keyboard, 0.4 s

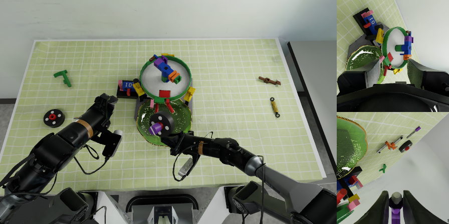R 11 689 204, -85 42 31, -51 -58 -64, 14. L -154 539 257, 26 60 76, 43 -77 47, 43. Camera 868, 3 91 41, 100 -3 0

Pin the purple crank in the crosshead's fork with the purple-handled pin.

R> x14 L> a49 f18 w20 k6 q14 l5
